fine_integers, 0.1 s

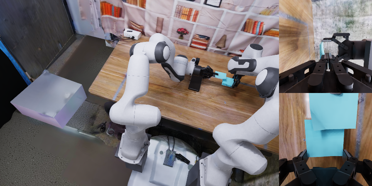R 566 -257 138, 0 0 -100, 100 0 0, 73. L 580 -129 149, 4 -100 -1, -2 -1 100, 2. Camera -440 69 1249, 53 19 -83, 34 -94 0
56603,-25743,13780,22151,22256,-10,7268,57965,-12910,14949,15801,159,442,218

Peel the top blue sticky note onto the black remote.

56609,-25744,13761,22158,22269,-32,7050,56754,-8917,15621,15749,117,21,0
